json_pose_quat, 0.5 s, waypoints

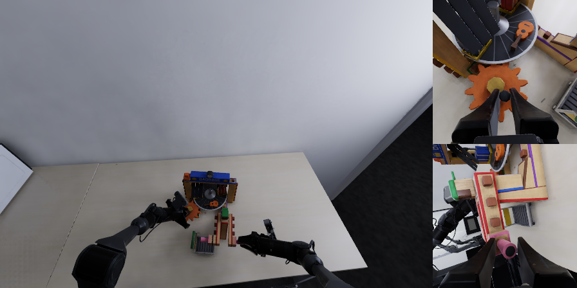R 187 -128 151, 30 86 -42, -22 -37 -90, 28. L 342 117 97, 40 -51 -76, -77 -63 2, 15. Camera -40 7 971, 69 -4 -72, -3 -100 2
{"right": {"position": [0.187, -0.128, 0.151], "rotation": [0.533, -0.825, 0.176, -0.067], "gripper": 0.028}, "left": {"position": [0.342, 0.117, 0.097], "rotation": [0.155, 0.849, -0.399, 0.309], "gripper": 0.015}}

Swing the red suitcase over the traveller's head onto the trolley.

{"right": {"position": [0.187, -0.126, 0.153], "rotation": [0.541, -0.818, 0.184, -0.062], "gripper": 0.029}, "left": {"position": [0.342, 0.120, 0.097], "rotation": [0.147, 0.853, -0.392, 0.313], "gripper": 0.011}}
